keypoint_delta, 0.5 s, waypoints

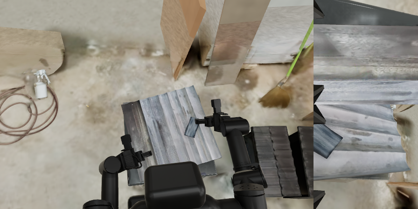R 250 1326 462, -41 82 40, 91 33 26, 107. L -104 1333 239, 28 93 22, 90 -33 27, 107. Camera 1376, -2 92 39, 100 2 0

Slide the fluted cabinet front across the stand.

R473522494499498498499500498 L519520503499503498498500500
